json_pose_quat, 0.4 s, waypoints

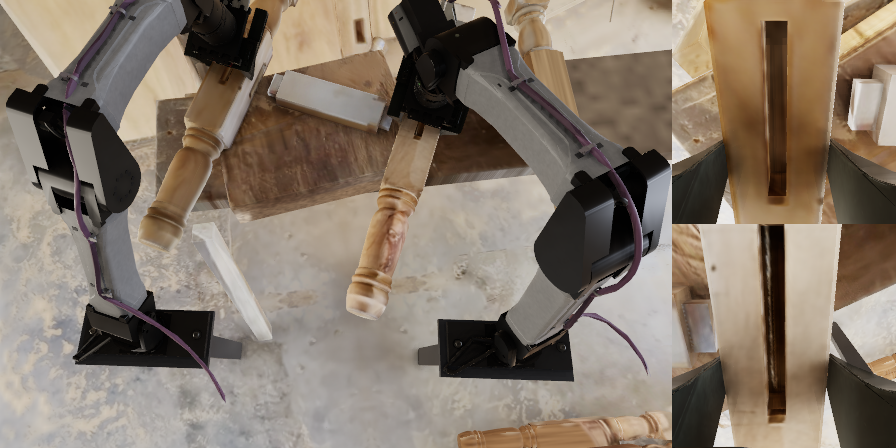R 357 -149 151, 39 -12 -91, -29 -96 1, 67. L 453 182 154, 38 -11 -92, -28 -96 -1, 67. Camera -44 -12 815, 30 0 -95, 3 -100 1
{"right": {"position": [0.357, -0.149, 0.151], "rotation": [0.033, 0.967, -0.141, 0.208], "gripper": 0.067}, "left": {"position": [0.453, 0.182, 0.154], "rotation": [0.026, 0.969, -0.139, 0.201], "gripper": 0.067}}

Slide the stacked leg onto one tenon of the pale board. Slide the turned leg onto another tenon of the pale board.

{"right": {"position": [0.356, -0.128, 0.152], "rotation": [0.031, 0.968, -0.133, 0.208], "gripper": 0.062}, "left": {"position": [0.444, 0.159, 0.155], "rotation": [0.027, 0.970, -0.133, 0.203], "gripper": 0.063}}
